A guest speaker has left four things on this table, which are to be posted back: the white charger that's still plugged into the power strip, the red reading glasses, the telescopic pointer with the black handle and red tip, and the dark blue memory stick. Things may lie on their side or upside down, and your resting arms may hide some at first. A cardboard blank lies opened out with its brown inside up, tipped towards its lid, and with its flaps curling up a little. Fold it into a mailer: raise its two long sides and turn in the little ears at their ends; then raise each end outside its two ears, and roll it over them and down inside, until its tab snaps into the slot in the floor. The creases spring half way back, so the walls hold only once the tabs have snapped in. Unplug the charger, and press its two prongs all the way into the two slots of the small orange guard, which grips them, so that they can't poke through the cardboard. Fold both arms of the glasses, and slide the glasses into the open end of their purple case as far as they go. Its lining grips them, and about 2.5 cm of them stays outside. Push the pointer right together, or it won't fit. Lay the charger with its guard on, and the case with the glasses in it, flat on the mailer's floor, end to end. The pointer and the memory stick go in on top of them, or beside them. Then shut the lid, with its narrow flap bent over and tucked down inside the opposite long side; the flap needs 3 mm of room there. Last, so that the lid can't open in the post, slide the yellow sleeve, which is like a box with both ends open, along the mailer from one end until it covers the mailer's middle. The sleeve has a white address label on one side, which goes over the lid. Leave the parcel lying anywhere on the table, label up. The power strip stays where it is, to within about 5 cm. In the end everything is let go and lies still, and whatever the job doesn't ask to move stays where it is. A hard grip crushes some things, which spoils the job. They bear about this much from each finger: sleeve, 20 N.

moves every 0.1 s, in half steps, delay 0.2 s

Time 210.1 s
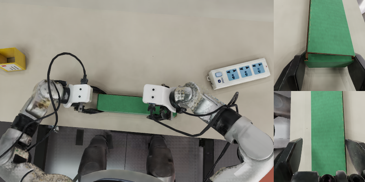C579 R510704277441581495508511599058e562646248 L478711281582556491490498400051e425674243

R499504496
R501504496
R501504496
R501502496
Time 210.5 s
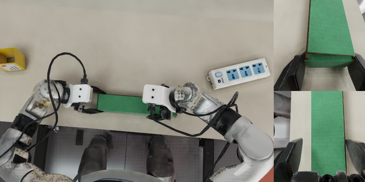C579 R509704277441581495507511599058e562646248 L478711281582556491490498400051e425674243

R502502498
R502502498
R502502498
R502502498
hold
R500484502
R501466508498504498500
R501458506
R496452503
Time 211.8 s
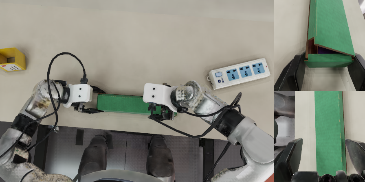C579 R510699276443582496509511599059e563643247 L478711281582556491491498400051e425674243

R492514487495498505500
R492520489495496505500
R496516486494496503500
R496514486494496501500
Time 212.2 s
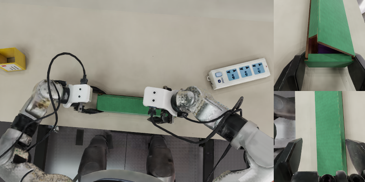C579 R510699275442582500511508599059e564643246 L478711281582556491491498400051e425674243

R496514486494496501500
R496516488492496501500
R496518488492496501500
R496518488492496501500
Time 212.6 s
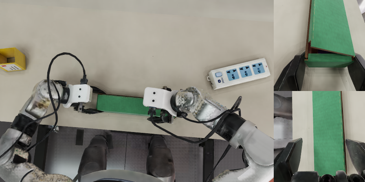C579 R510702276443582500511507599059e564644246 L478711280582556491490498400051e425674243

R494512487494494503500
R494504487494494503500
R496502488494496503500
R496502488494498501500
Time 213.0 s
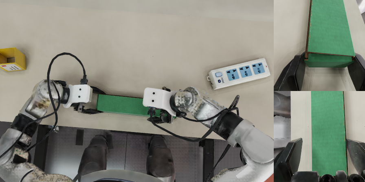C579 R510704276443582499510508599059e563646247 L478711280582556490490498401051e425674243

R496502488494496501500
R496504488494498501500
R496502488
R496502488
R496502488494498501500
R496502488
R496502488
R496502488494498501500
R496504488494498501500
R496502488494498501500
R498500500494500501492
R498500512494502501492
R500500516496502501487
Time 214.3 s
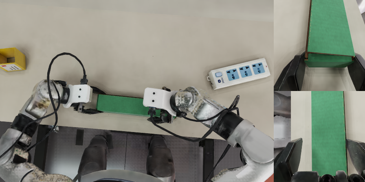C579 R510704276442582499510508599058e563646247 L478711280582556490490498401051e425674243

R500502516500502502491
R500502518504502501489
R498502518506500499492
R500502518506500499490
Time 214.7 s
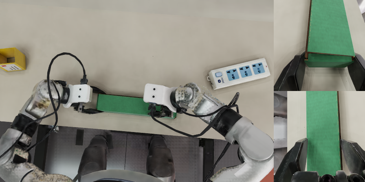C579 R510705278442581498511510599043e562646248 L478711281582556491491498400051e425674243

R501502522508500499491
R501504522510502499489
R501504522510502499491
R503510520510502497491 L499500496
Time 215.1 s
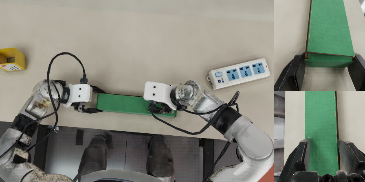C579 R510704280441581498509509599036e562647249 L478711281582557492492498400051e425674243

R503514520508504497492 L499500494
R504514518506504497492 L501500494
R504514516506506497490 L503500494
R504512514507506495490 L501500494
